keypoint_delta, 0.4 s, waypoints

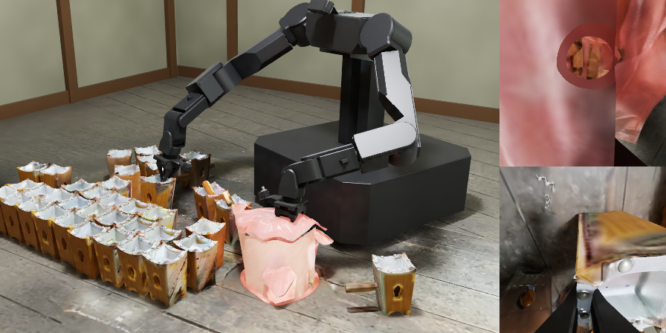R -306 778 1987, -25 97 -3, -62 -18 -77, 11. L 114 775 1576, -8 99 -13, 48 15 87, 34. Camera 916, 0 34 94, 100 0 0

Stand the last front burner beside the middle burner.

R502488496497498493510502510 L491531484508500504505501495
